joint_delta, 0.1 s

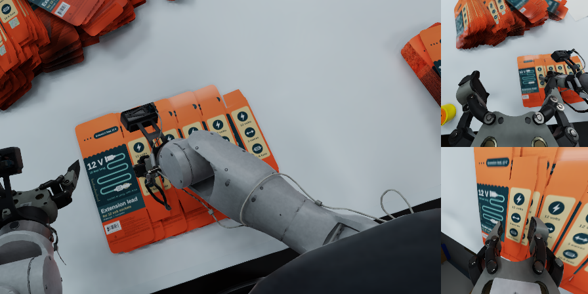R joints -51 -106 53 -47 -57 22 49, 457 141 34, 29 40 -87, 18 -91 -36, 55. L joints 94 -50 -89 -125 53 18 -51, 446 303 253, 79 -6 -61, -8 -100 0, 120. Camera 196 61 1063, 24 -8 -97, -31 -95 0

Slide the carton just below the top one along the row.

R502503496502500501499499 L500500500500500500500501
